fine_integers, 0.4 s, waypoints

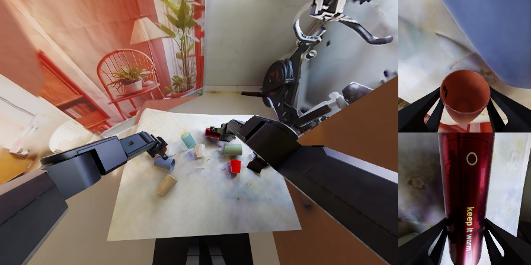R 622 -134 30, 31 12 -94, 94 -17 28, 61. L 518 264 30, 17 -6 -98, -69 71 -16, 66. Base. Camera 217 24 760, 50 0 -87, 0 -100 0
62187,-13397,2974,22771,19469,4825,6133,51799,26408,2972,-11419,27740,-1761,6592,0,0,0

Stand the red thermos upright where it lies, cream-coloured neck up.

62285,-13296,3117,22723,19477,4698,2108,51794,26495,2986,-11430,27708,-1673,2458,0,0,-2
